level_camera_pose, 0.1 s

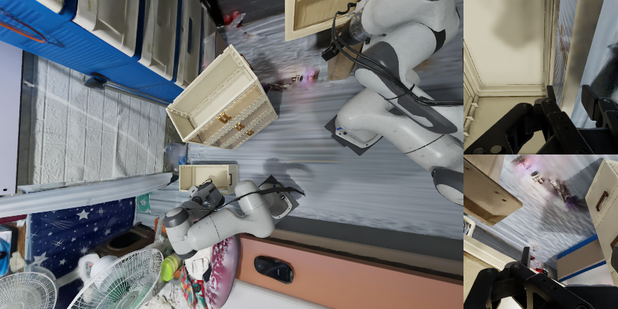R 113 689 431, -31 89 34, -72 1 -69, 88. L -745 1159 -235, -46 89 -1, 1 0 -100, 34. Camera 1372, -39 92 5, 92 39 0
R528672358469589534428501431088 L314790191454589499501500400034

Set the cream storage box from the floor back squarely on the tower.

L314789191456590500501500400034
